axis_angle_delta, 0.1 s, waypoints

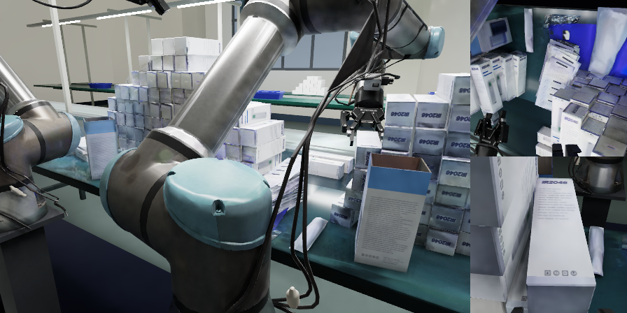R 573 -350 159, -76 -15 -64, -20 98 0, 59. L 288 61 475, 42 -46 -78, 1 86 -50, 5. Camera -245 -486 347, 80 53 -29, 55 -84 0

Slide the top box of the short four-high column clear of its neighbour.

right position: -0.7 -0.2 0.1; rotation: -0.26 -0.64 -0.73 0.4; gripper: 5.8
left position: 0.0 0.0 0.1; rotation: 0.44 -0.39 0.81 0.4; gripper: 0.6
